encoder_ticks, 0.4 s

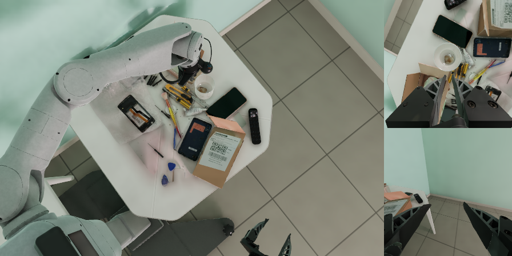R joints -107 -82 117 -113 2 22 41, 458 -301 196, 93 25 -28, 26 -96 2, 82. L joints 3 -61 25 -42 -41 34 -61, 570 266 133, 6 -9 -99, -87 -49 -1, 18. Camera 333 -39 1216, 11 14 -98, 79 -61 0
834,1113,3383,763,2067,2297,2517,82,2084,1358,2329,1575,1585,2433,1350,18

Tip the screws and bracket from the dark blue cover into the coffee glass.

834,1113,3383,763,2067,2297,2517,82,2091,1348,2318,1591,1596,2432,1343,19
